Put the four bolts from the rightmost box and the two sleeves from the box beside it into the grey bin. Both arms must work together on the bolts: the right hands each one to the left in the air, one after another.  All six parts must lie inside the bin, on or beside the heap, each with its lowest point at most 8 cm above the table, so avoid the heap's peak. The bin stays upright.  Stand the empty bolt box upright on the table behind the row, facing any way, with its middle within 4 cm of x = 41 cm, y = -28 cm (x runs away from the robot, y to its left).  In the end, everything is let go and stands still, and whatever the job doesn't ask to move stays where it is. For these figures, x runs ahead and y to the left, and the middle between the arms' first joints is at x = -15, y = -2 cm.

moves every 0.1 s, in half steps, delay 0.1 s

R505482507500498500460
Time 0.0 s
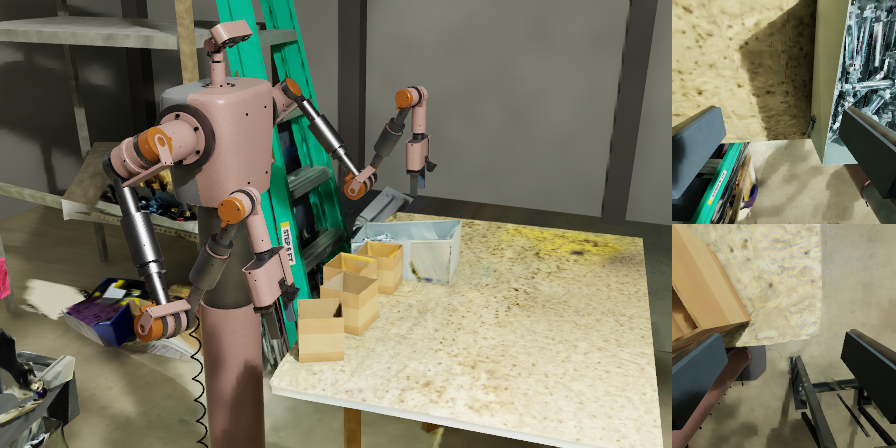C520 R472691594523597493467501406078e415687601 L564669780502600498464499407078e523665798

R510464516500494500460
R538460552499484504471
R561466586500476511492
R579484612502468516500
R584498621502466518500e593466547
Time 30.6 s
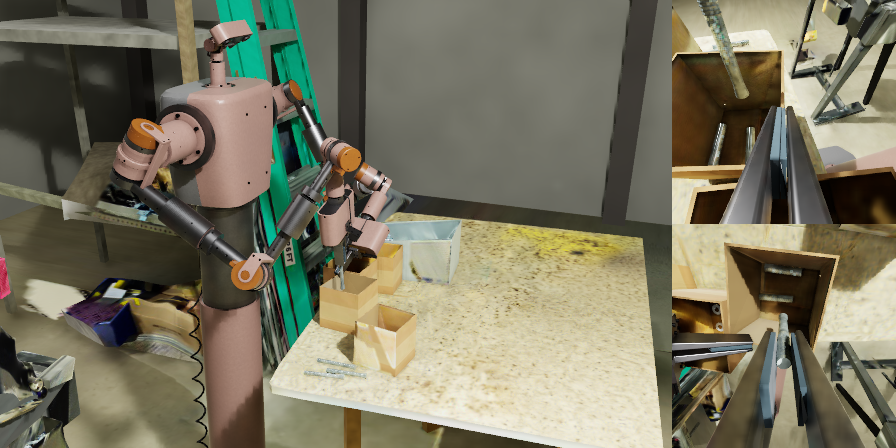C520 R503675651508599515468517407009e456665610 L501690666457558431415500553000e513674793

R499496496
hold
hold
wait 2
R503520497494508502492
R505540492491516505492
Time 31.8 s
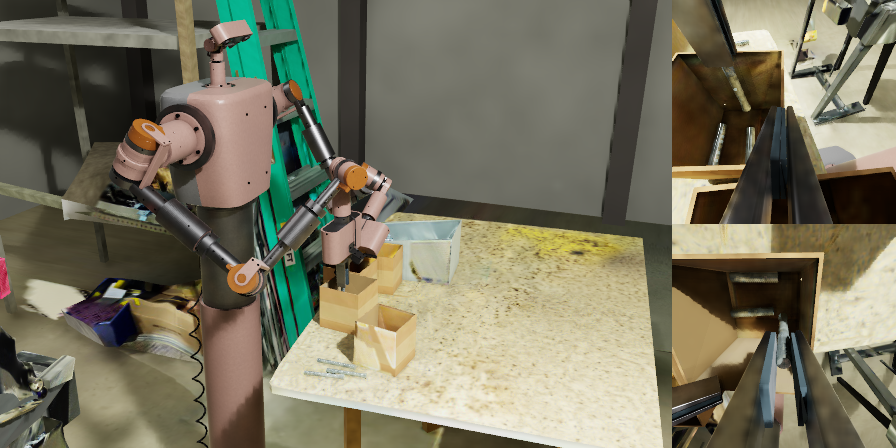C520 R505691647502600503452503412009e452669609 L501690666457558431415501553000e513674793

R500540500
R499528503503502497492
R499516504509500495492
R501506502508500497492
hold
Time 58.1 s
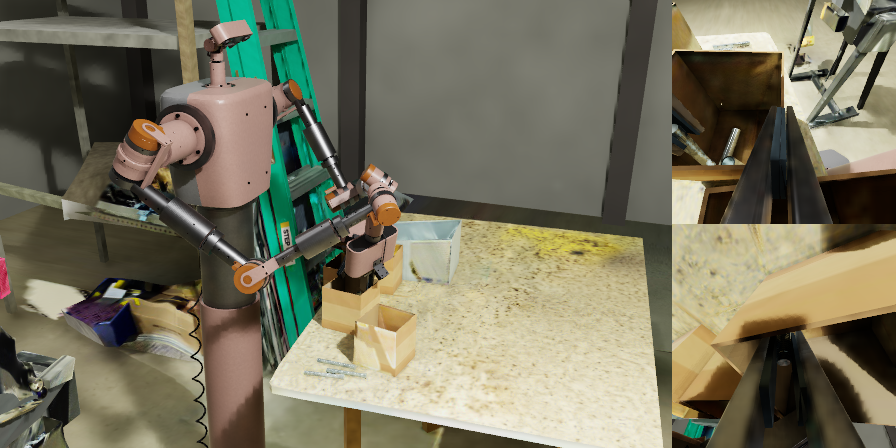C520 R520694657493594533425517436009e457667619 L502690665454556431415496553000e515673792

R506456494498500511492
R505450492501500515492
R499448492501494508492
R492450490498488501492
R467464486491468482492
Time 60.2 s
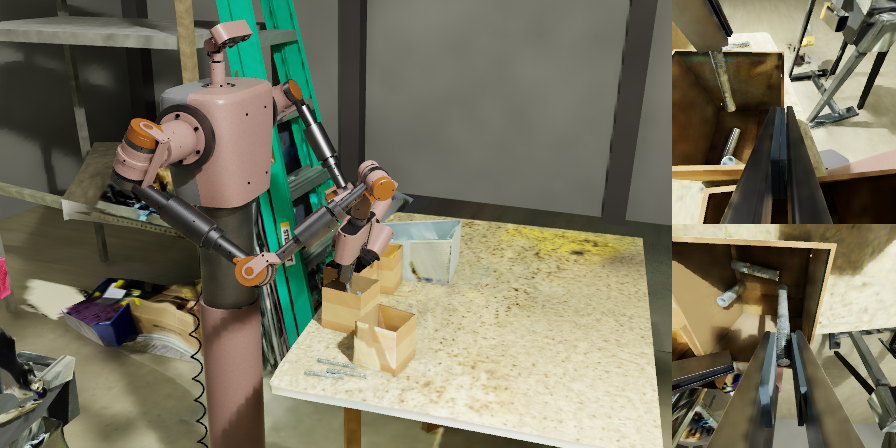C520 R507689646477595520453507412009e459663611 L502690665454556431415496553000e515673792

R505540496502506516492
R502538499501504508492
R501528502504500501492
R503516503507500495492
R503508501e492510507
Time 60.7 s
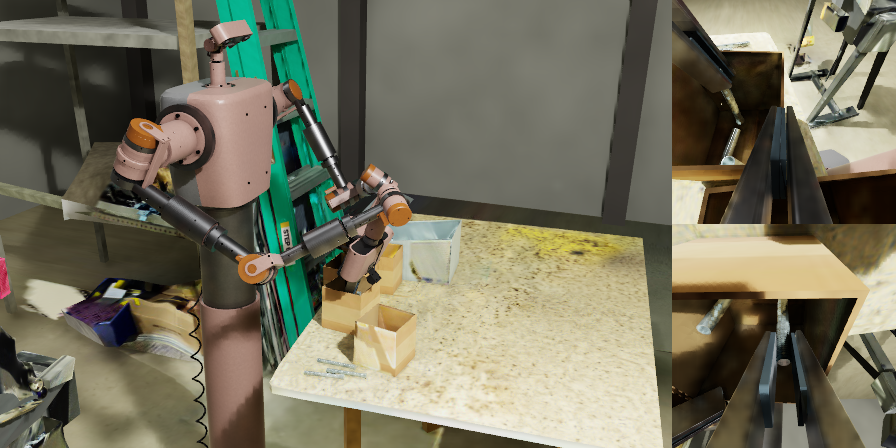C520 R508696647472593523451507413009e459663612 L502690665454556431415496553000e515673792

Re497504510
hold
hold
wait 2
R503500503
R508500505
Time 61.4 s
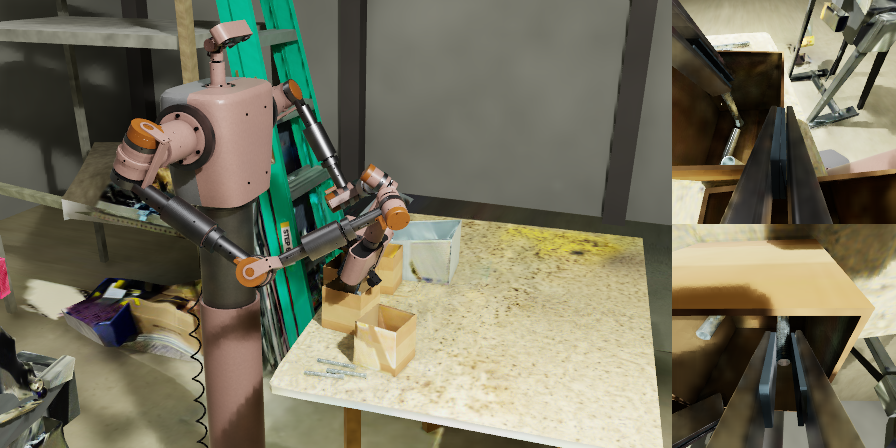C520 R509696646472593524450508413009e459664613 L502690665454556431415496553000e515673792

R510500511
R511500513
R507500508
R503500503
R504492499
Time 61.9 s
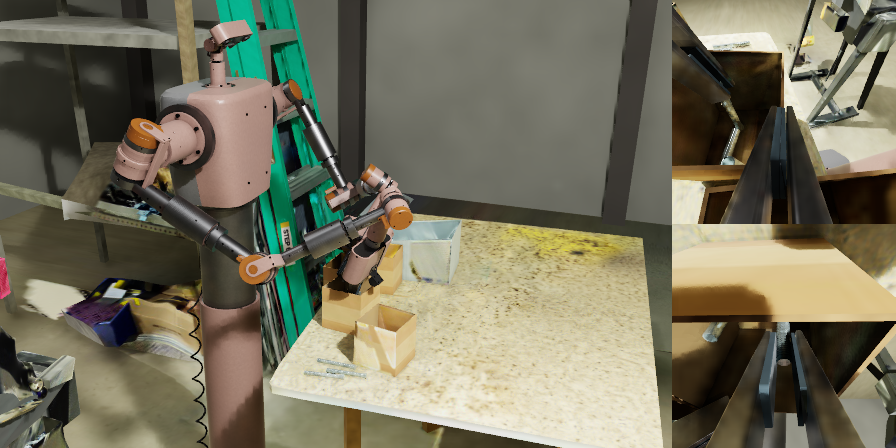C520 R510697648471593524450506414009e460663614 L502690665454556431415496553000e515673792

R508486497
R509482497
R510480498
R511480500
R511480500
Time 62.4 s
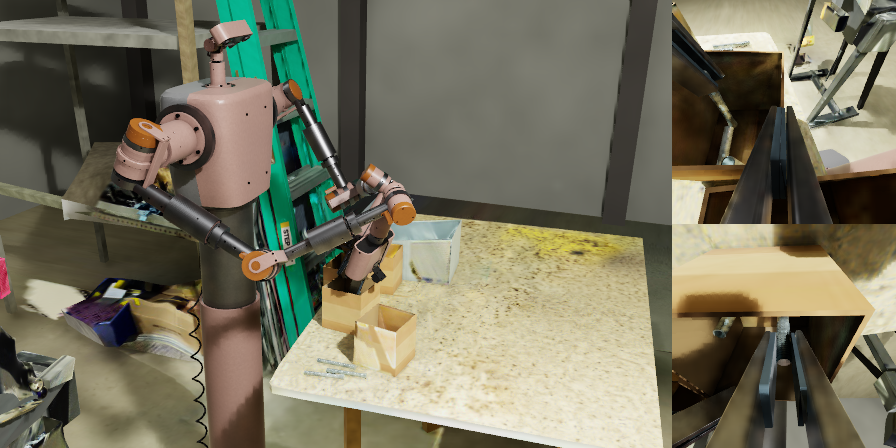C520 R512693647471593523450506414009e462660614 L502690665454556431415496553000e515673792

R510478505
R507476508
R509476512
R510476516
R511478519
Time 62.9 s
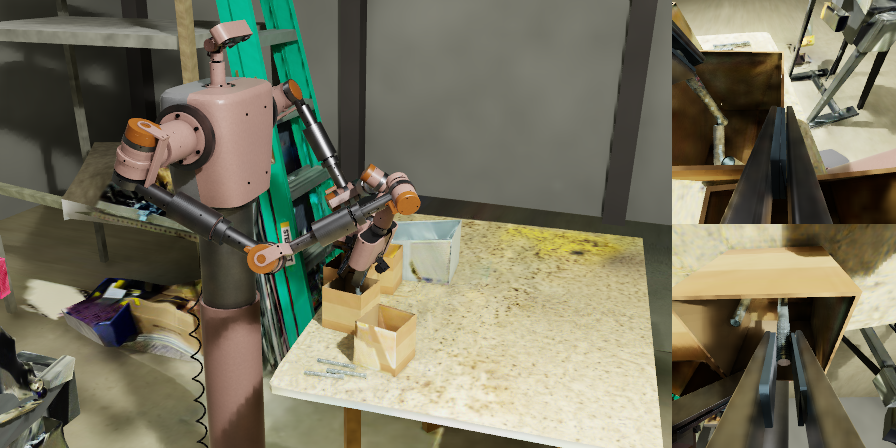C520 R514687649471593523450506414009e465656616 L502690665454556431415496553000e515672792

R512480521
R514484522
R515488524
R515490524
R515492524
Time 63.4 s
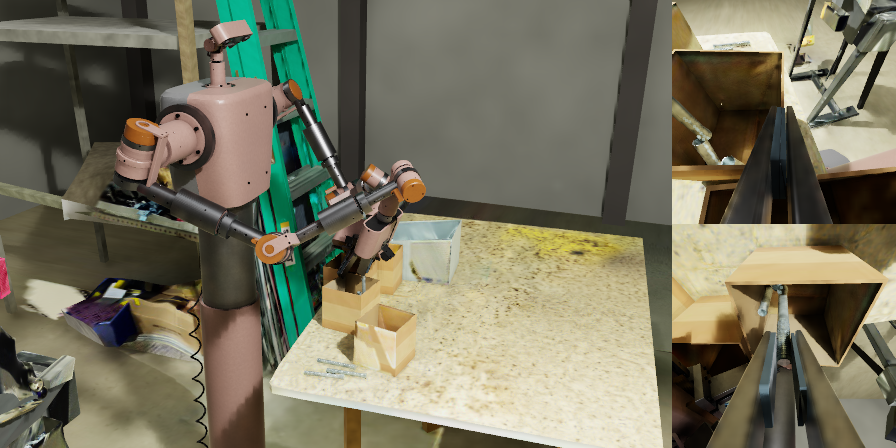C520 R518682655473593525451508413009e468652619 L502690665454556431415496553000e515672792

R513496523
R512498521
R506496511
R501492502
R499490498
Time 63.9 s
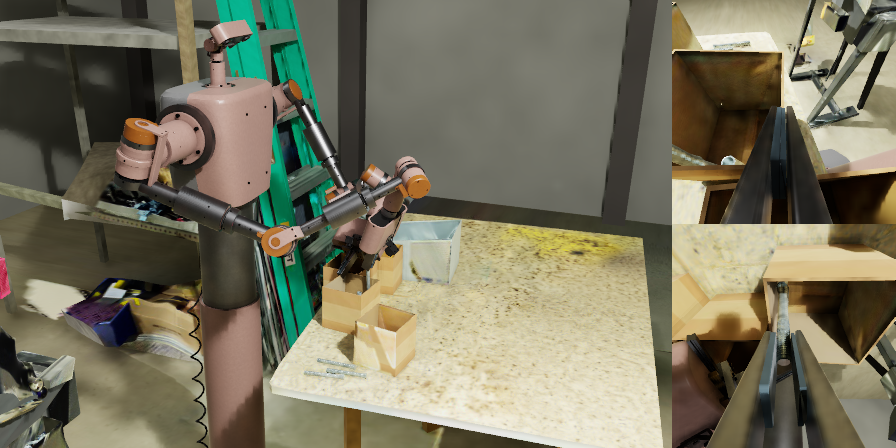C520 R520682659472593525451509413009e470649622 L502690665454556431415496553000e515672792

R499490498
R499482496
R495476493
R479476484498494488492
R464480477495488474492
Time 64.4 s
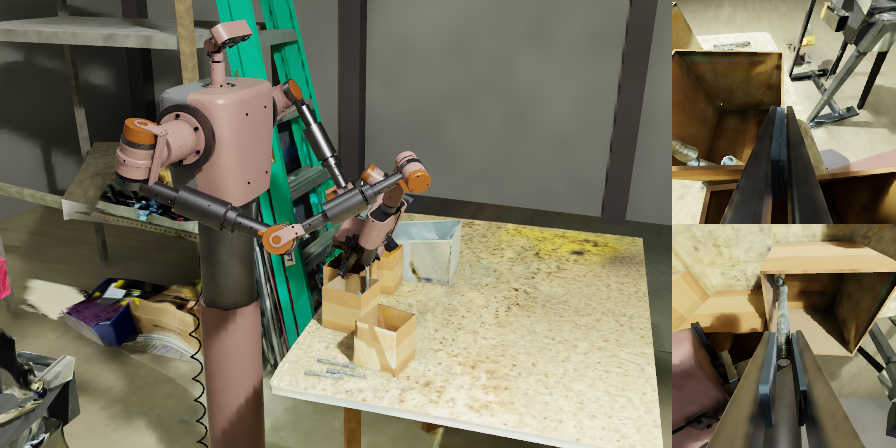C520 R518677658475594523453509412009e469651620 L502690665454556431415496553000e515672792

R444488467493482456492e444576469
R428494460489478445492e428588458
R442498468491484457492
R460500478494488470492
R481502488497496486492
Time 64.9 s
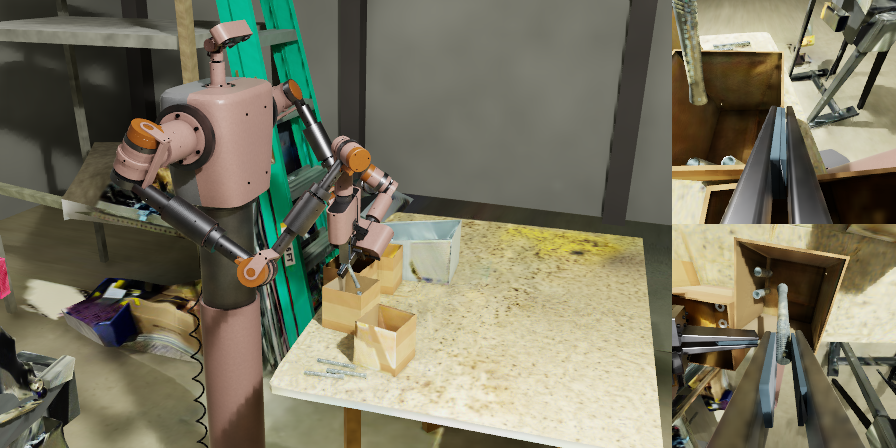C520 R506675651505599516471516406009e459664614 L502690665454556431415496553000e515672792

R494502494
hold
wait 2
L500500500500500500528
L502500499500500500528
L500500500500502500515
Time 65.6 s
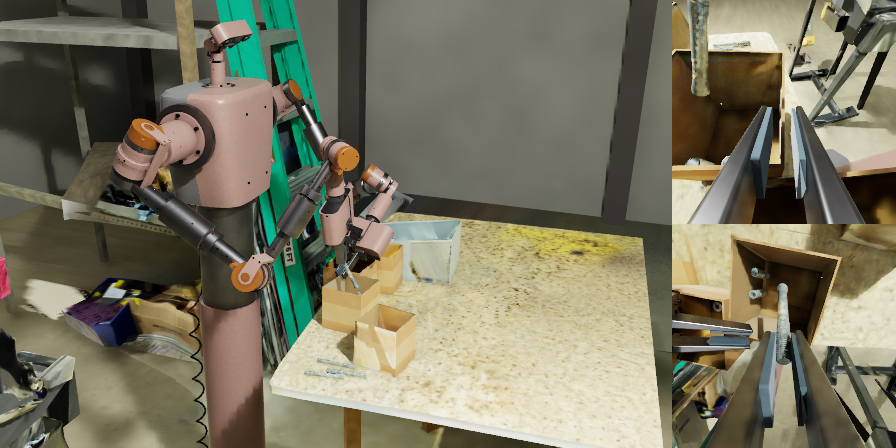C520 R504674650509598515473517405009e456666612 L502690665454556431415495553027e515672792

hold
hold
hold
R503484497 L505488507
R506466494 L509476512
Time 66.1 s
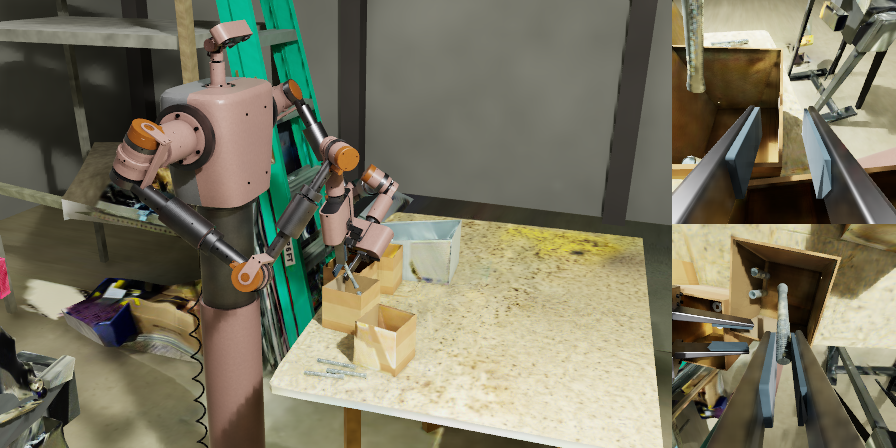C520 R504674650509599515472517405009e457665612 L502690666453556432416494554027e515672792

R530452495503484486492 L518462515
R551446499508466474492 L526454518500498500500
R561468505512454462492 L546456522503496497500
R565492510514448457492 L563462522506494494500
R564506513516448456492 L589460523509492490500
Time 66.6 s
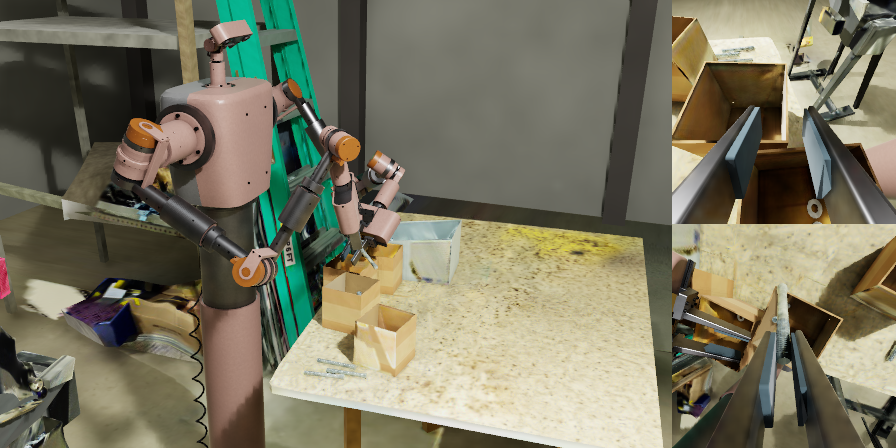C520 R515664651524594526504525403009e458662607 L509681670454557432415494552027e521667794

R567506514515446454492e455538482 L605456526513490489500
R564506513513446455492e458536490 L612454528513488489500
R565506515517448458492 L613454530512490487500
R565506515517448458492 L615452529512490487500
R564506513517448458493 L615452529513490489500
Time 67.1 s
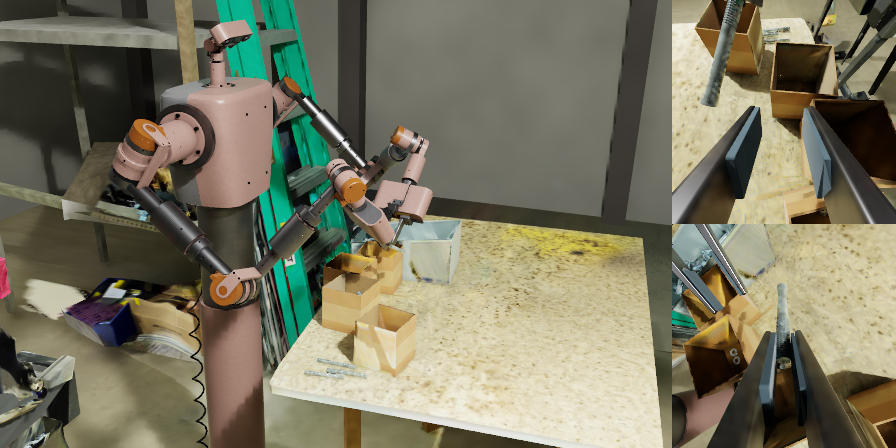C520 R532665656539575554562521425009e449669602 L535671677466569436410497544027e532653795

R562506514517448458493 L604458522511490490500
R562506514516450460493 L595464515511490490500
R546504511511464473493 L550492484506494494500
R531500508509476484493 L509516454
R515498505505488492493 L488528453
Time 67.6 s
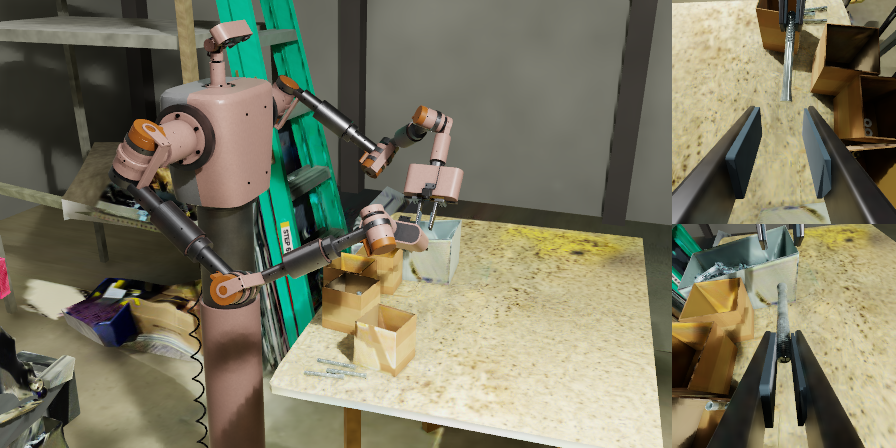C520 R546667658532554578592500462009e450668602 L555664678476576440407500538027e539639791

R505500502e507500512 L485528465
Re502502512 L487526475
L491524482
L496514489
L499504496
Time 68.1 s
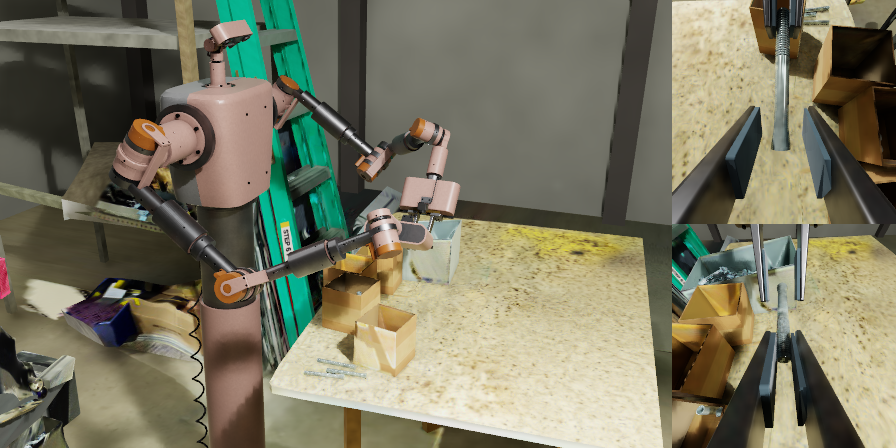C520 R548667658532553579593500462009e452667603 L553670672475576440407500538027e537640786

hold
hold
L500500500502498499472
L500500500502498499472
L500500500500500500491
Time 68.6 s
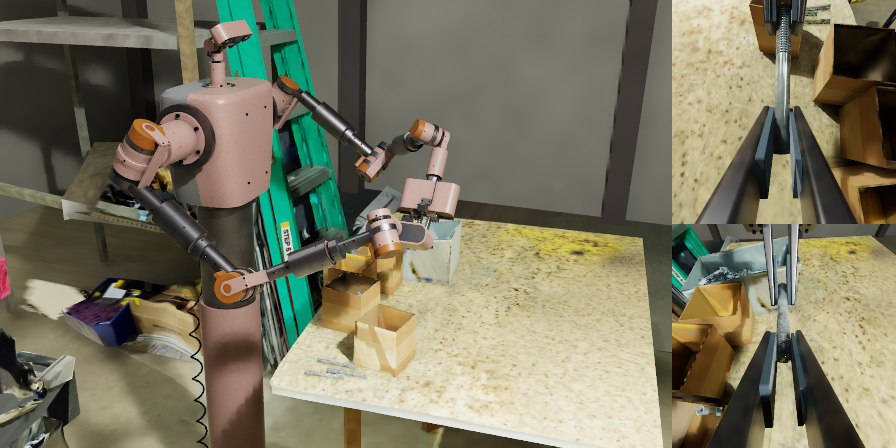C520 R547667658532553579593500462009e452667603 L553671672476577441407500538009e536641786

L500500500500500500491
L500500500500500500491
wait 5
R500500500500500500518
R500500500500500500518
R500500500500500500511
hold
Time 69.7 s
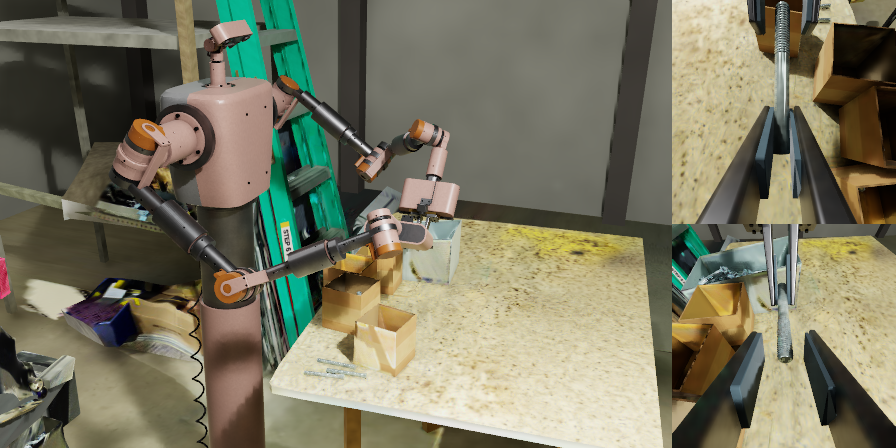C520 R547667658532553579593500462026e451667603 L553671672476577441407500538009e537641787

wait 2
R495494485 L506500521503500497492
R489488470 L511502543508500493492
R466496470489502504500 L525502587516500486492
R446506473478504510500 L536504623525498480492
R414524486461504516500 L543506644528498477492
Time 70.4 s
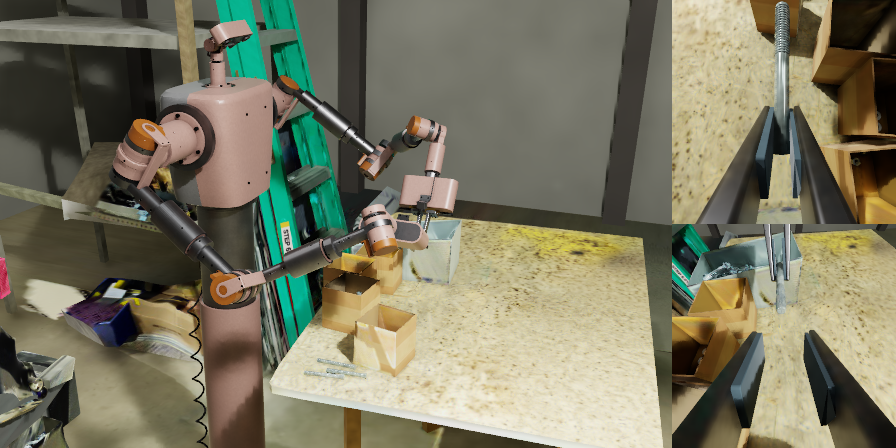C520 R543665654531557576592501461026e450667601 L555671684481583447407503538009e539640793

R390542495448504521500 L545504648527500475492
R380552503440504524500 L544504652529500475492e509496578
R382554504437504525500e513498519 L544502652529500475492e502500571
R419560512435506527500e540486547 L541502645528498477492
R453564523436508529500 L540504641528498477492
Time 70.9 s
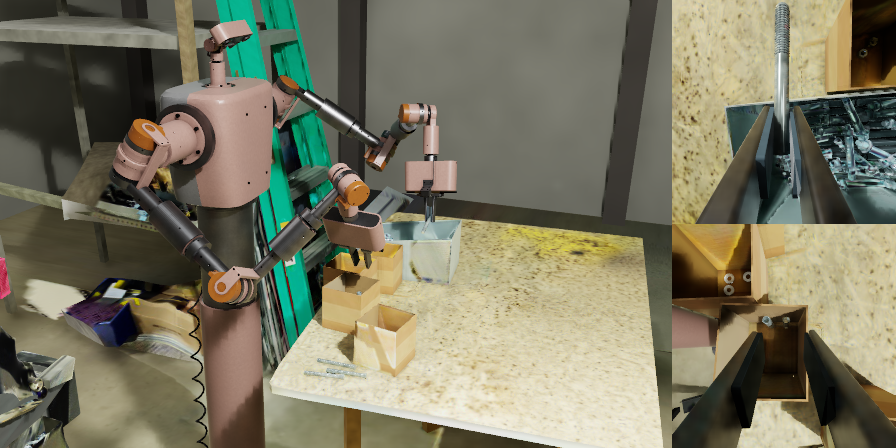C520 R515678653517591538589502455026e449667599 L567672721501595470409513539009e542637813

R480550522453506523500 L531502604520500484492
R493532515467504516500 L521502569513500489492
R499516509486502507500 L510502533506500494492e494510513
R500504500e502504516 L502500510e496512499
Re498506511
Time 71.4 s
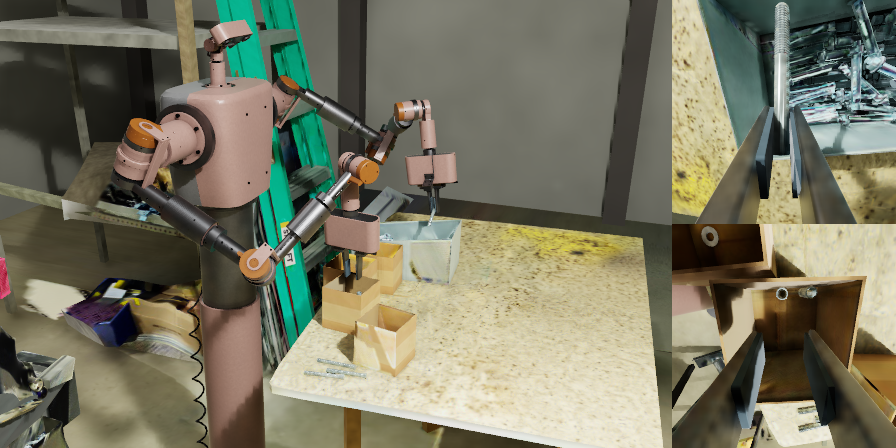C520 R511687657504600508587500450026e459662609 L572673741512598483410518541009e542635825

hold
hold
hold
R504510511 L508518499496500495492
R506518523498500501500 L514538497494500489492
R509536531496500501500 L528580494489500476492
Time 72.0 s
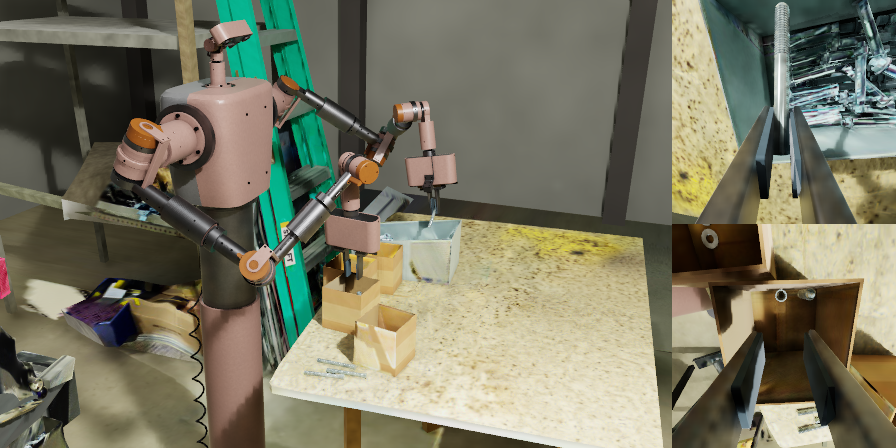C520 R512688658504600508587500450026e458664611 L574676741515597481411522540009e539640827

R509552531 L540612492485500465492
R505558519 L535614496487502469492e435598545
R504558511 L527600499489502474492e436590534
R502548506e481522513 L516576498492498484492
R501536504e485518512 L506560500497500491492
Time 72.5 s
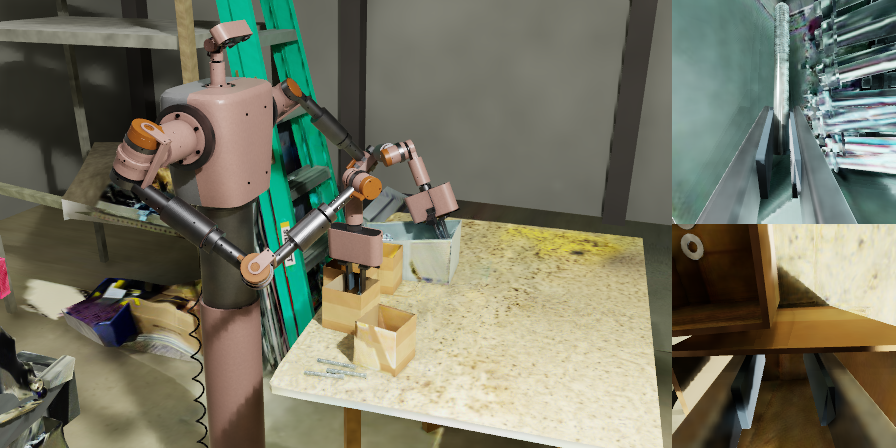C520 R514702663504600506587500451026e456668615 L582701739538587471420548537009e529657835

R499528504 L504548501
R501524504 L504542501
R501512502 L502524499e483522493
R500504500 L500508500e487518494
hold
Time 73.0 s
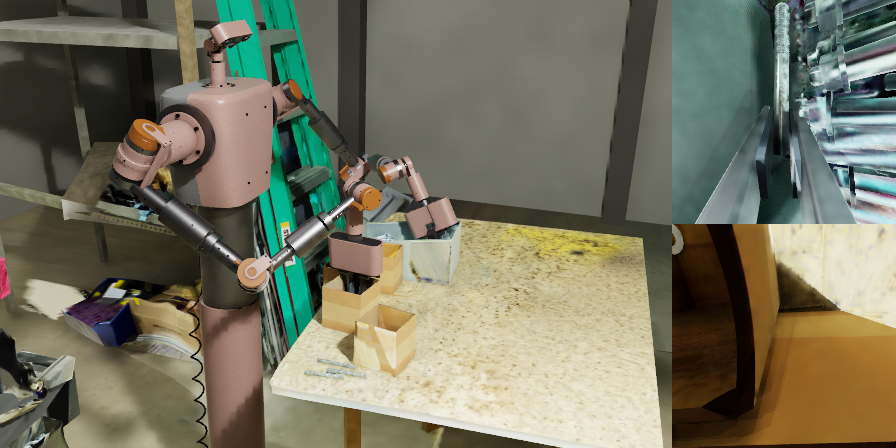C520 R514706664504600506587500450026e453670616 L583709739540587471421549537009e524662836

hold
hold
hold
R500500500500500500475 L500500500500500500519
R500500500500500500475 L500500500500500500519
R500500500500500500490 L500500500500500500512
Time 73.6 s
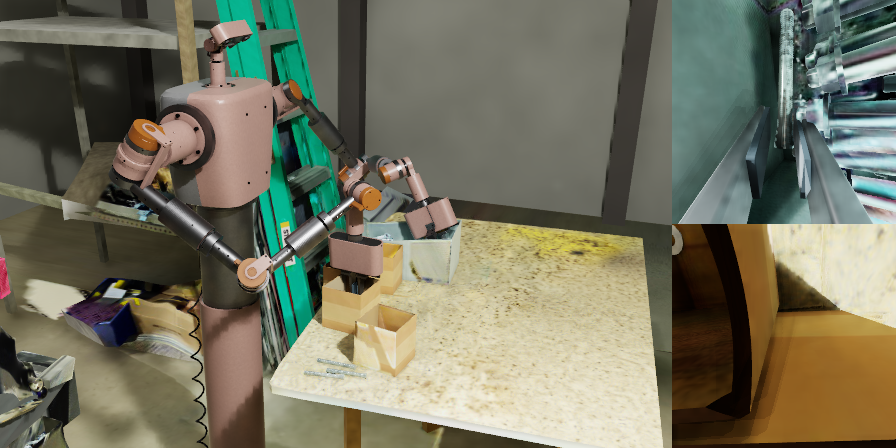C520 R514706664504600506587500450011e453670616 L583708739540587471421549537021e524663836

R500500500500500500490
R500500500500500500490
hold
R499484498 L494486502501500504500
R499468496 L491470503503500508500
R496448495 L481432505506500517500
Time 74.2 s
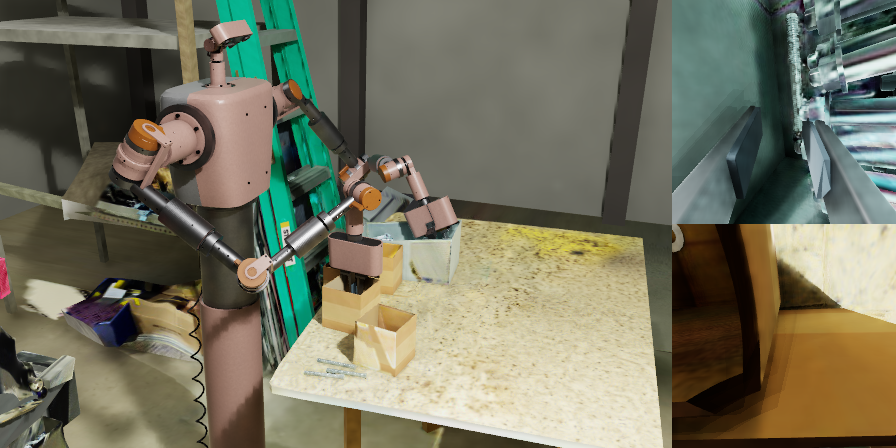C520 R513705663503600506587500450011e454669616 L583706739539587471421548537027e525661835

R498432494 L471404508511500524500
R498402494 L470378505512500528500
R497380492 L467372503513500529500
R522388496521498488490 L464382466501502532500
R546406503543496478490 L462398431491502533500e530456411
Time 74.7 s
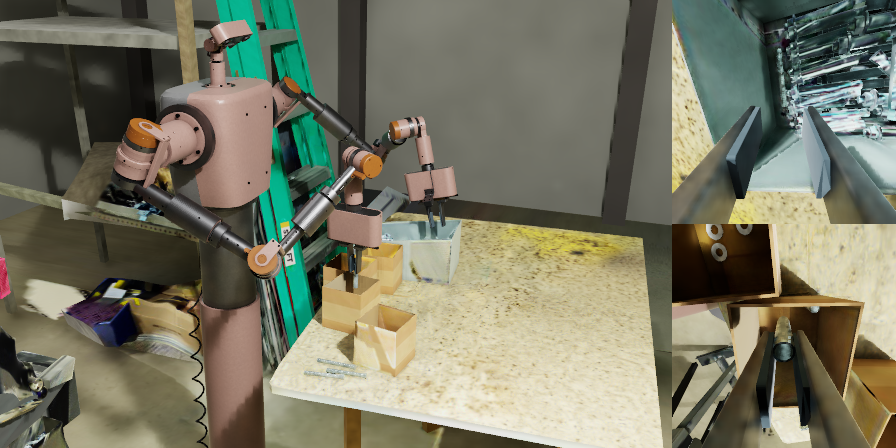C520 R513682662504600509587501451011e460662616 L574681741517596480412524541027e536647824

R563444503558496471490e467532478 L463432397480500528500e511486407
R570476505565496468490e441560483 L464460377473500525500
R570492505569498469490 L464472371471502525500
R570492505570496470490 L467474372471500525500
R569492503570496470490 L467472372471500525500
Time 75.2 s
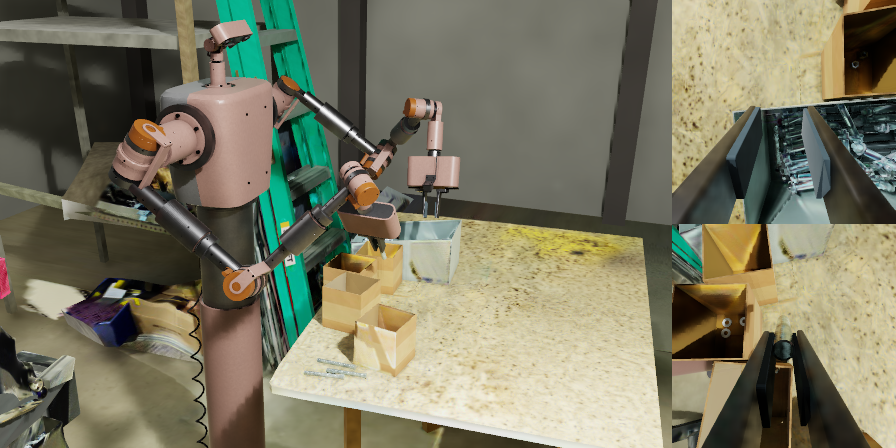C520 R532671665529572563591500458011e451671613 L565667710491591459408508538027e538644802

R572492504570498470490 L465474372471500525500
R569494503569498473490 L469480384473500520500
R568492505569496473490 L472486398478500516500
R551494505551498482490 L471506413487500511500
R533496503535500492490 L470522424494500506500
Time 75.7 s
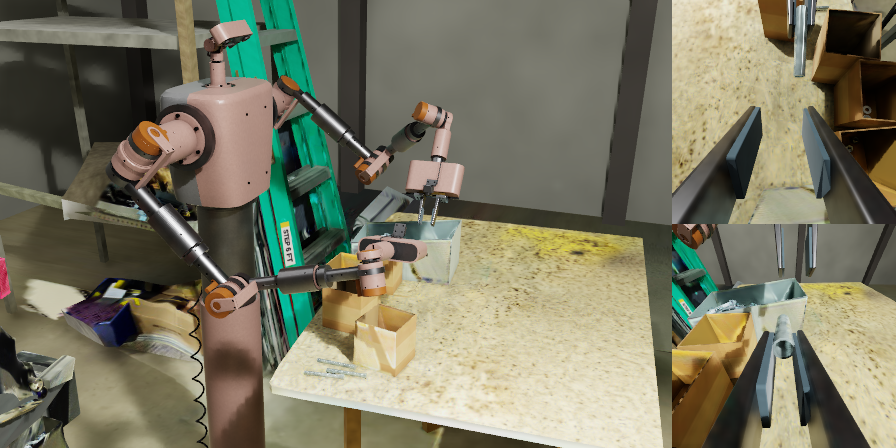C520 R548669666538519591592499462011e444678619 L557663682477577441407501537027e535645787

R515496501518498496490 L478530444
R506496500506500500490 L484532461e498494490
L488528472e506492500
Re495502487 L491528482
Re497502486 L495516491
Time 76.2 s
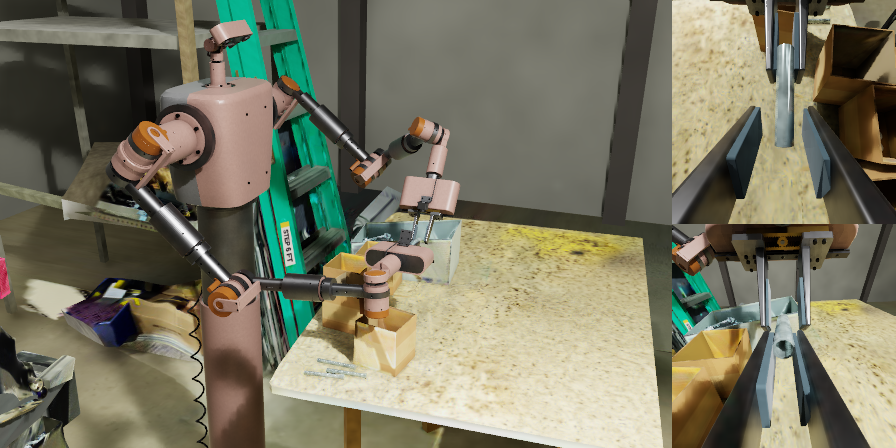C520 R550668666538510592593500462011e445677621 L553670672477577440407501537027e533645782

L499506498
hold
hold
hold
L500500500500500500472
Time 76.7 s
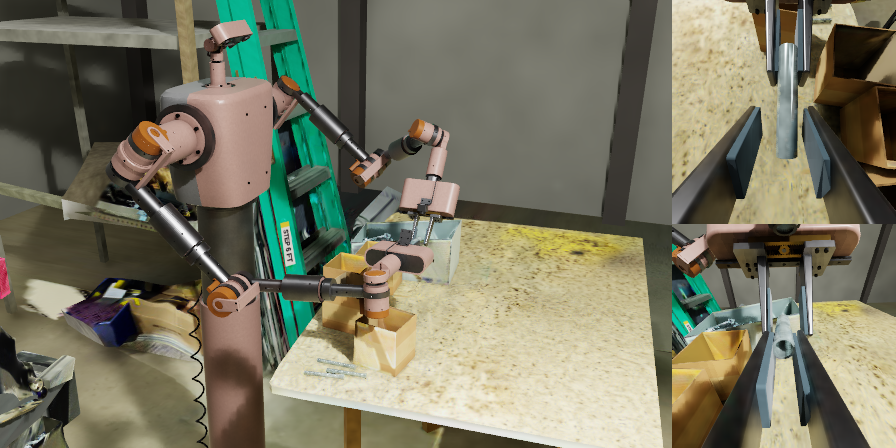C520 R550669666537511592593500462011e445677620 L553671672476577440407500537027e533645782

L500500500500500500472
L500500500500500500489
L500500500500500500489
L500500500500500500489
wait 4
R500500500500500500516
R500500500500500500516
R500500500500500500510
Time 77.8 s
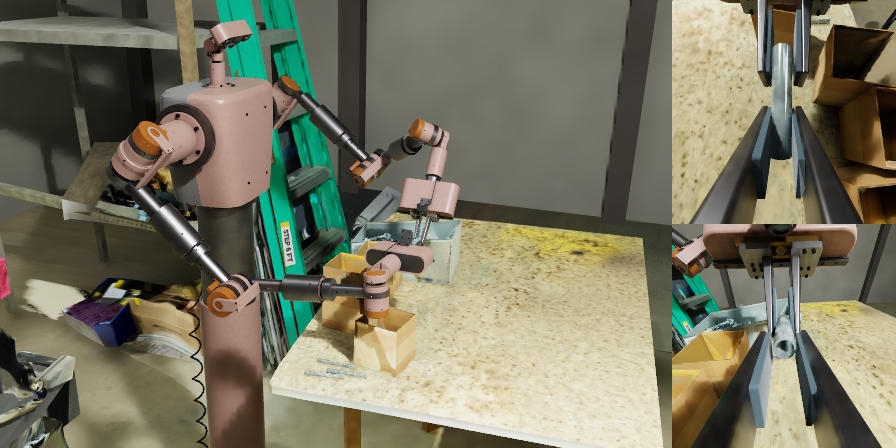C520 R550669666538511592593500462021e445677619 L552671672476576440407500538011e533645782

hold
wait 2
R493498486 L506502521507500495490
R487496469 L511502543512500491490
R467502461482502509500 L524502585524500483490
R452510460465502515500 L537504621534498477490
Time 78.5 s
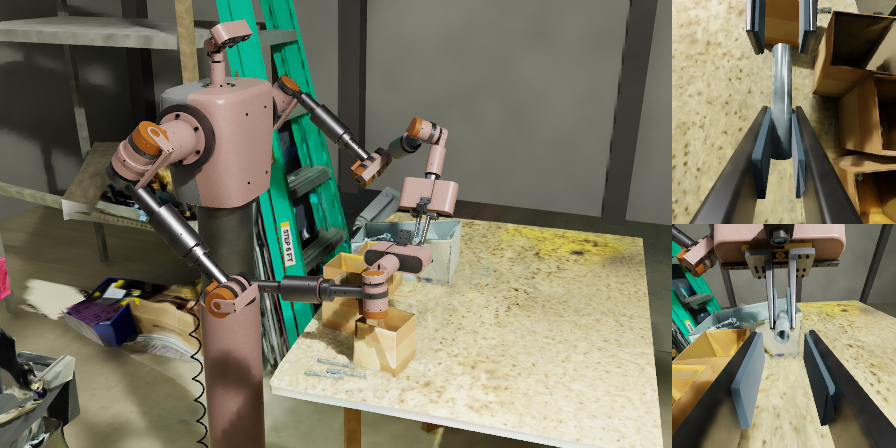C520 R547668661538515591592502462026e444677615 L554671680480583447407502537011e535644787

R433518467444502520500 L544504641539498471490e535468568
R422526473433504526500 L545504648540500471490
R419524476427502526500 L543504650540500471490
R420526473427502526500 L543504648540498471490
R428526477427502526500 L541502645540498471490e508496550
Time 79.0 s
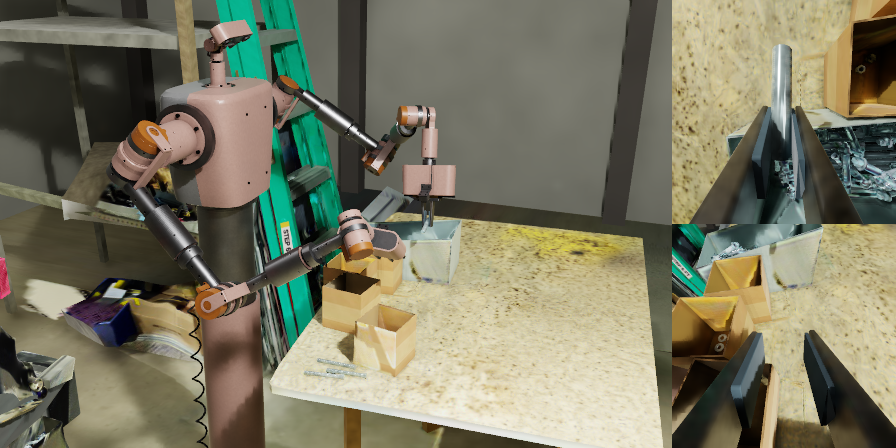C520 R530673655530564570591503458026e443675605 L564673713501597476408511539011e541638800

R432532482428504530500 L542502640539500471490e501506544
R450542497431506531500 L529502598527500480490
R468554512432506531500 L517502566517500488490
R485546516449504523500e551472560 L510502533509500495490
R495532515467502516500e532484554 L502500510e492520490
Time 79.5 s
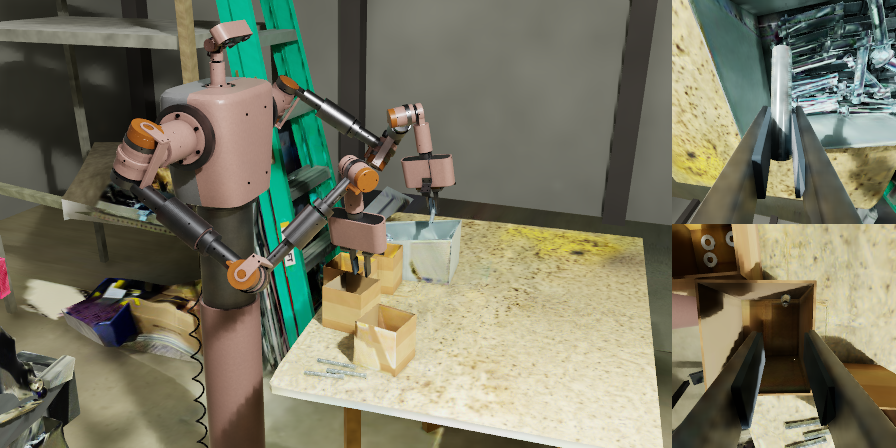C520 R516685654508599514588500452026e456664606 L572673739520598501411518542011e542637810

R498516511486502507500 Le491520486
R499506504
hold
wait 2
R505510509494502494500 L508520497498500494490
R511522519488504485500 L515540495493500488490
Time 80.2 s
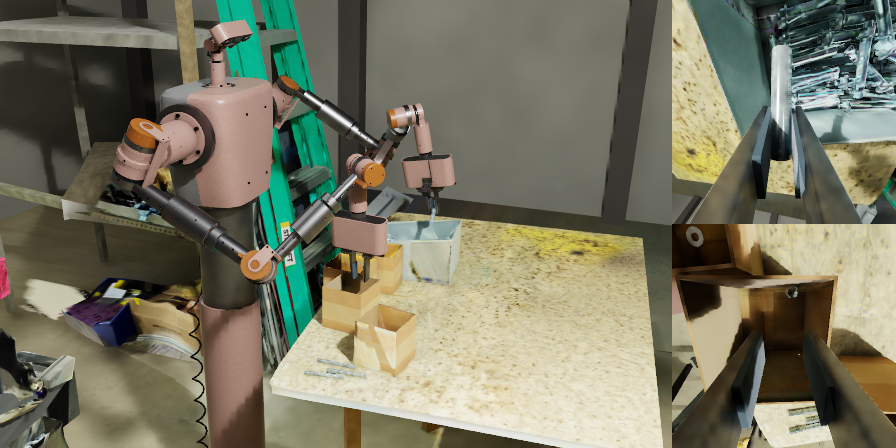C520 R516688654506600506586498450026e458664612 L573674740522598501411519541011e540642811

R512542515490500489500 L526582491489500474490
R508560505494500496500 L536616489485500465490e444602552
R506560498 L529616492487502469490e435606545
R505552496 L521600494487502475490
R504544499 L514574497492500484490
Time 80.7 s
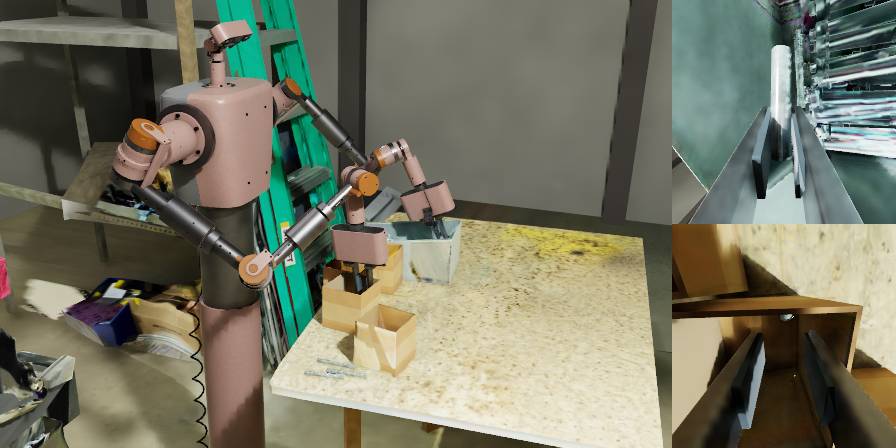C520 R519698657512599501586490450026e456667613 L580695737543590491419543539011e531657818

R504538499e484518508 L506560500497500492490e457552505
R506524506 L504548499e459548491
R509512514 L501544497
R509506518 L500524500
R511502517 L500508500
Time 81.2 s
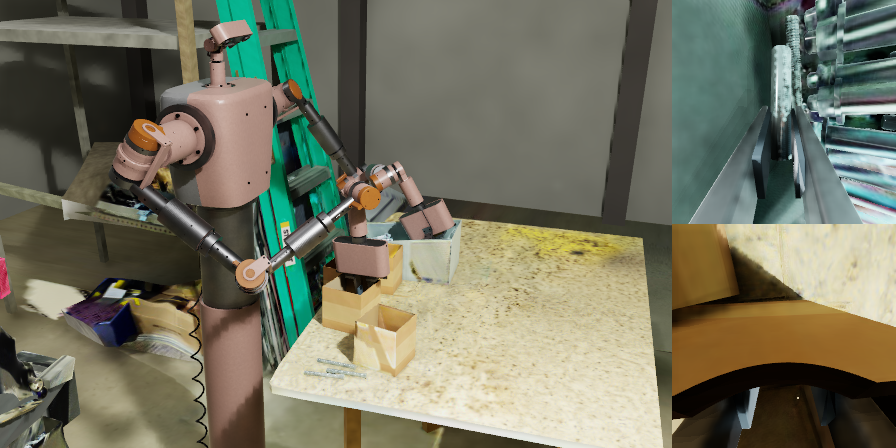C520 R520706659511599501586491449026e453670615 L582709737549587489421549538011e523668820

R506500511 Le487514492
R501500504 Le487514492
hold
hold
hold
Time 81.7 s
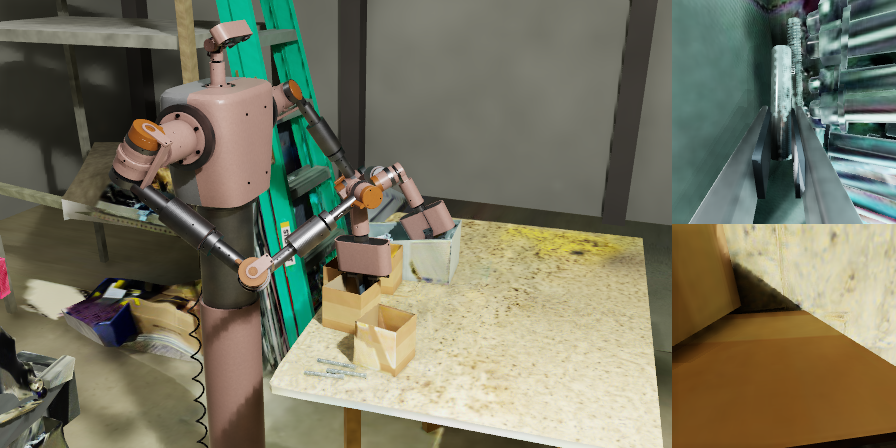C520 R521706660511599501586491449026e454670616 L582708736549586488422550537011e521669820

R500500500500500500475 L500500500499500498517
R500500500500500500475 L501500502499500498517
R500498500500498500490 L500500500500500500512
R500500500500500500491
R500500500500500500491
